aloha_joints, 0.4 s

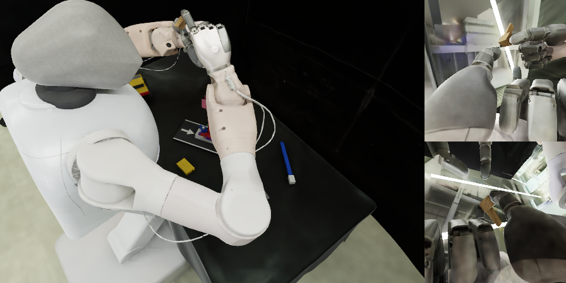R joints 78 -54 19 116 -91 -47 22, 348 13 545, 13 99 4, -19 7 -98, 23, tips -44 -81 198, -42 -112 197, -22 -78 97, -3 -80 91, 16 -85 80. L joints 60 -48 37 103 2 32 4, 379 39 514, -57 -58 58, 64 -76 -14, 40, tips -46 73 197, -45 122 198, -25 78 97, -3 80 93, 15 86 83. Camera -18 -594 950, 36 49 -79, 80 -61 -1
[1.042, -0.833, 0.647, 1.798, 0.035, 0.554, 0.064, 0.41, -0.046, 0.073, 0.197, -0.045, 0.122, 0.198, -0.025, 0.078, 0.097, -0.003, 0.080, 0.093, 0.015, 0.086, 0.083, 1.356, -0.946, 0.336, 2.026, -1.580, -0.827, 0.380, 0.24, -0.044, -0.081, 0.198, -0.042, -0.112, 0.197, -0.022, -0.078, 0.097, -0.003, -0.080, 0.091, 0.016, -0.085, 0.080]

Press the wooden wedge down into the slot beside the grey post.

[1.058, -0.836, 0.639, 1.806, 0.063, 0.576, 0.056, 0.42, -0.046, 0.073, 0.197, -0.044, 0.121, 0.197, -0.025, 0.078, 0.097, -0.003, 0.080, 0.093, 0.015, 0.086, 0.083, 1.356, -0.946, 0.336, 2.026, -1.580, -0.827, 0.380, 0.08, -0.044, -0.081, 0.198, -0.042, -0.112, 0.197, -0.022, -0.078, 0.097, -0.003, -0.080, 0.091, 0.016, -0.085, 0.080]
